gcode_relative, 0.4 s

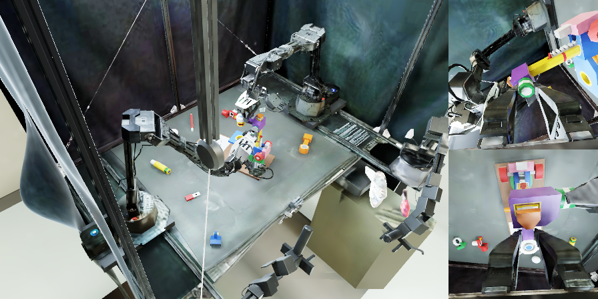R -19 -33 228, -1 2 -100, -24 97 2, 17. L -83 4 225, 28 -96 -2, 41 14 -90, 23. Camera -682 661 1017, 54 -46 -71, -66 -75 0

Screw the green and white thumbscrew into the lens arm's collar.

T1 G91 G1 X0.0 Y0.0 Z0.0 A0.0 B0.0 C0.0 S0.0
T2 G91 G1 X0.3 Y-0.7 Z-1.0 A4.9 B-15.8 C-0.6 S0.0
